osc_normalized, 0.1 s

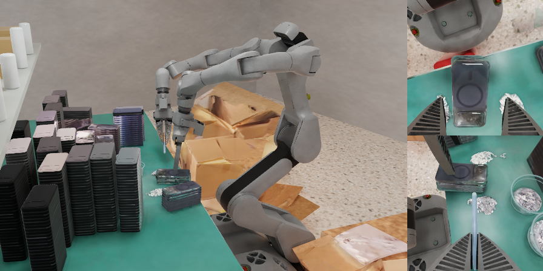R 530 -193 116, 13 48 -87, 96 -27 0, 7. L 535 23 98, 16 -6 -99, 33 94 0, 96. Camera 1012 1684 855, -32 -88 -34, -94 34 0

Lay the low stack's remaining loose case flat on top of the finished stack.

[0.000, 0.000, 0.000, 0.000, 0.000, 0.000, 1.00, -0.002, -0.012, -0.008, 0.000, 0.000, 0.000, -0.60]
